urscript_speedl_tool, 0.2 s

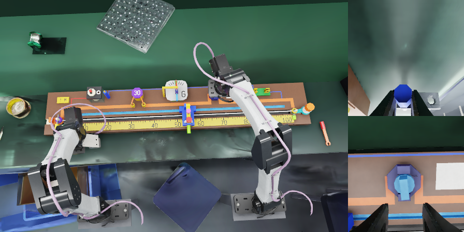R 181 971 383, 0 97 25, 100 -1 3, 32. L -423 1044 164, -42 90 -8, 16 -2 -99, 13. Camera 1084, 0 96 27, 100 0 0

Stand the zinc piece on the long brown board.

speedl(in_tool([0.000, 0.000, 0.000, 0.00, 0.00, 0.00]), a=5) # right
rq_move(163) # right
speedl(in_tool([-0.001, 0.000, 0.003, 0.00, 0.00, 0.00]), a=5) # left
rq_move(255) # left
